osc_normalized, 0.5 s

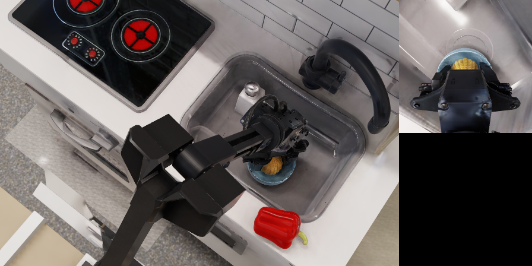R 333 -51 -31, 1 0 -100, 74 -67 1, 40. Camera 70 -106 763, 27 21 -94, 61 -79 0

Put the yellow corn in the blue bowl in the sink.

[-0.008, -0.007, 0.240, 0.000, -0.002, -0.001, -0.49]
